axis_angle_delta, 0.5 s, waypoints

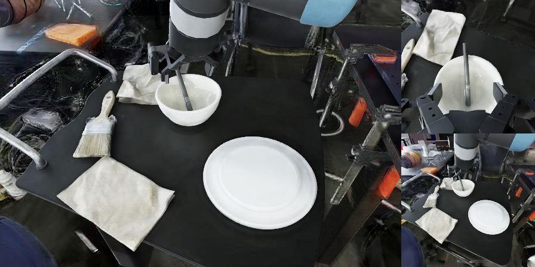R 539 13 113, 20 -45 -87, -91 -41 0, 75. Camera 457 457 393, 10 -71 -70, -99 -12 -1

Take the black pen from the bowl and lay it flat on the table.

position: 1.3 -2.6 -4.7; rotation: -0.03 0.08 1.00 2.8; gripper: 2.9
